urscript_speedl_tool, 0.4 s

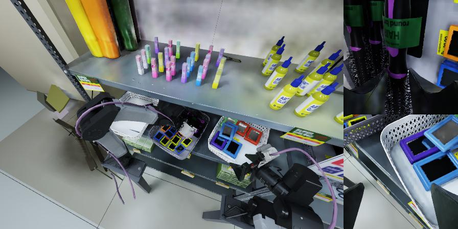R 295 558 190, -39 34 86, 91 1 41, 87. L 52 642 446, 56 77 30, -48 60 -64, 26. Camera 700, 0 79 62, 100 0 0

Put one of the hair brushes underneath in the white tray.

speedl(in_tool([0.000, 0.000, 0.000, 0.00, 0.00, 0.00]), a=5) # right
rq_move(0) # right
speedl(in_tool([0.025, -0.029, -0.085, 0.32, 0.01, 0.10]), a=5) # left
rq_move(255) # left
